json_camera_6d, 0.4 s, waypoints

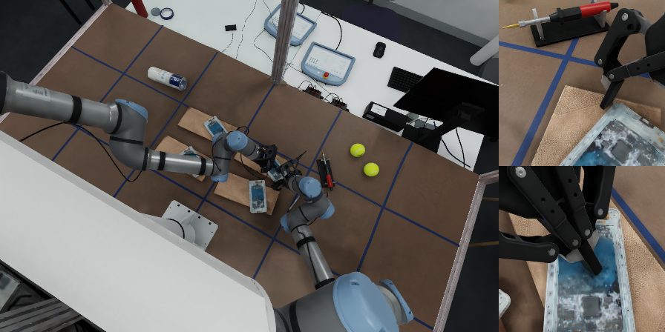R 160 60 1253, -23 -8 97, 83 -53 16, 87. L 122 1 1253, 57 36 74, -22 93 -28, 0. Camera 1247, 0 -28 -96
{"right": {"position": [0.160, 0.060, 1.253], "rotation": [-0.505, -0.841, -0.193, 0.831, -0.534, 0.156], "gripper": 0.087}, "left": {"position": [0.122, 0.001, 1.253], "rotation": [0.787, 0.005, -0.616, -0.223, 0.934, -0.278], "gripper": 0.000}}

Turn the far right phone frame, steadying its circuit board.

{"right": {"position": [0.160, 0.056, 1.242], "rotation": [-0.504, -0.841, -0.196, 0.830, -0.535, 0.157], "gripper": 0.088}, "left": {"position": [0.122, 0.001, 1.253], "rotation": [0.787, 0.005, -0.617, -0.224, 0.934, -0.278], "gripper": 0.000}}
